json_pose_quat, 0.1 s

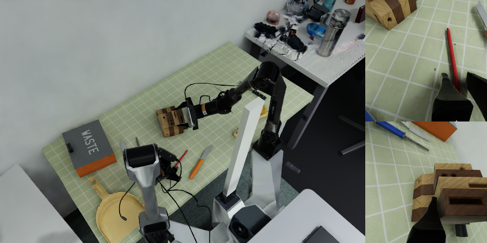R 331 -74 92, 63 57 -53, 76 -31 57, 64. L 183 78 16, 21 -68 -70, -96 -29 -1, 30. Camera -321 443 1147, 47 -39 -79, -64 -77 0
{"right": {"position": [0.331, -0.074, 0.092], "rotation": [0.002, 0.646, 0.588, 0.487], "gripper": 0.064}, "left": {"position": [0.183, 0.078, 0.016], "rotation": [0.227, 0.737, -0.553, 0.315], "gripper": 0.030}}

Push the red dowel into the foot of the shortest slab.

{"right": {"gripper": 0.053}, "left": {"position": [0.180, 0.080, 0.011], "rotation": [0.228, 0.743, -0.550, 0.307]}}
